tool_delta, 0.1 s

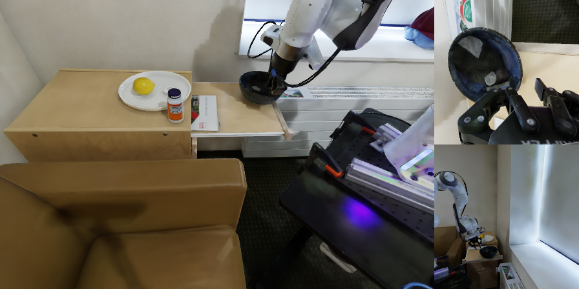R 217 400 677, -2 95 32, 7 32 -95, 35. Camera 503, 4 71 70, 100 -6 0

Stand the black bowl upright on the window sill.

R500498526500500500501
